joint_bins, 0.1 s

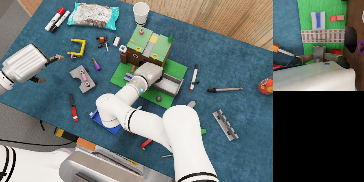R joints 92 -129 40 -55 11 86 -74, 390 20 56, -11 4 -99, 99 -10 -11, 21, tips -4 75 124, -2 120 131, -9 86 77, -27 86 72, -46 90 69. L joints -8 -61 8 -99 106 86 26, 259 328 185, 34 -16 -93, 84 -39 38, 95, tips -3 42 134, -3 153 143, 10 86 85, 28 87 81, 46 93 78. Camera 132 -46 767, 28 11 -95, 39 -92 0

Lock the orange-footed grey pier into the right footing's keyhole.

127 129 129 126 128 128 126 94 128 128 128 128 128 128 128 128 128 128 128 128 128 128 128 128 128 128 128 128 128 128 255 128 128 128 128 128 128 128 128 128 128 128 128 128 128 128
